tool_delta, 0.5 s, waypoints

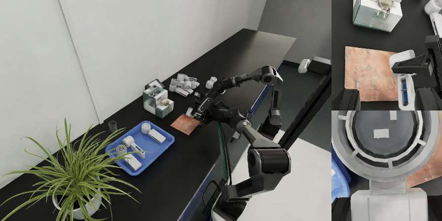R 190 747 848, -58 76 -30, 74 65 19, 44. L 189 618 717, -42 52 75, 66 -40 64, 40. Camera 842, 0 64 77, 100 0 0

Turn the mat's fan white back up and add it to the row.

R500483475524496530456 L485536513496495505499
